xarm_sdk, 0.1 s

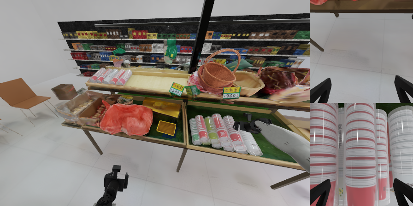R 638 -627 264, 55 -19 -82, -30 -95 2, 89. L 376 294 130, 78 6 -62, -2 -99 -12, 89. Base. Head 0 36. Camera 152 60 865, 81 0 -58, 0 -100 0
right.set_servo_cartesian([638.2, -627.4, 263.9, 178.8, -35.3, -16.9])
right.set_gripper_position(841)
left.set_servo_cartesian([376.1, 293.7, 130.2, -168.8, -50.7, -9.9])
left.set_gripper_position(844)
base.move(0.0, 0.0, 0.0)
head.move(0.0, 35.5)

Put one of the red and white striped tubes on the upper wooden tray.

right.set_servo_cartesian([645.3, -630.5, 234.3, 179.1, -31.6, -17.4])
left.set_servo_cartesian([375.9, 293.6, 130.0, -168.7, -50.7, -10.0])
